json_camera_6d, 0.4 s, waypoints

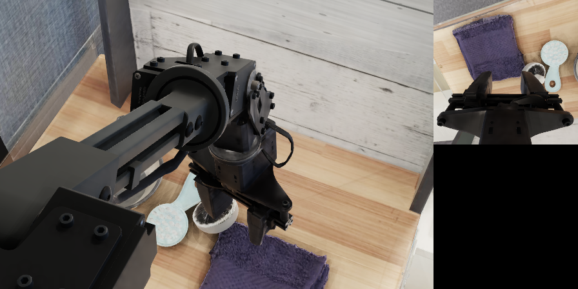R 20 60 599, 8 64 76, -77 -44 46, 40. Camera 599, 0 -59 -80
{"arm": {"position": [0.020, 0.060, 0.599], "rotation": [-0.634, 0.622, -0.459, -0.769, -0.444, 0.461], "gripper": 0.040}}

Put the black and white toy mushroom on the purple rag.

{"arm": {"position": [-0.011, 0.031, 0.641], "rotation": [-0.697, 0.586, -0.414, -0.685, -0.375, 0.624], "gripper": 0.042}}
